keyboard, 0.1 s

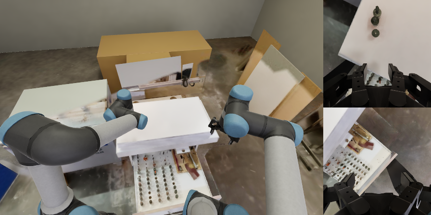R 295 674 432, 0 100 -3, 77 -2 -63, 85. L -205 876 652, 0 100 0, 79 0 62, 40. Camera 987, 0 73 69, 100 0 0

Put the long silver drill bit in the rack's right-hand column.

L> a2 r2 w2 x1
